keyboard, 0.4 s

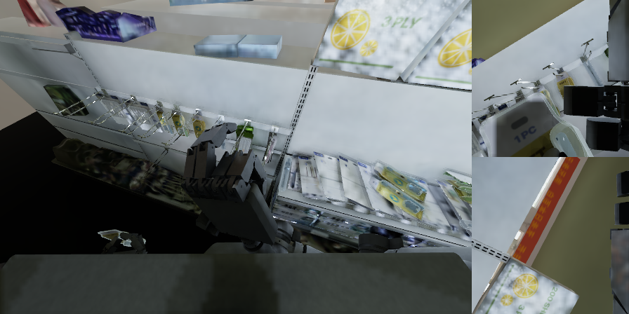R -15 285 237, 25 8 97, -27 96 -1, 76, tips -105 -35 153, -146 -115 151, -125 -136 151, -51 -80 42, -34 -101 42. L -382 596 137, -23 -11 97, 95 -25 19, 16, tips -108 61 138, -110 88 131, -75 92 132, -47 84 40, -28 103 41. Base. Camera 687, 0 77 64, 100 0 0

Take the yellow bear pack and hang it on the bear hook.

R> x2 L> x4 B 2 19 -2.2
